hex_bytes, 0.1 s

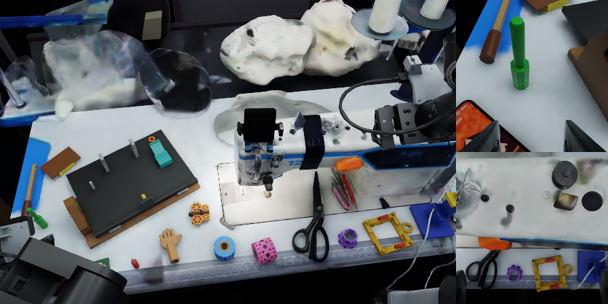R 312 519 414, -6 89 45, 99 0 14, 98. L -410 769 308, -19 56 80, 97 -4 26, 46. Camera 820, 0 81 58, 100 0 0

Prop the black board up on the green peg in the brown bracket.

8008008008008008000007E67E58357F98167F98AC
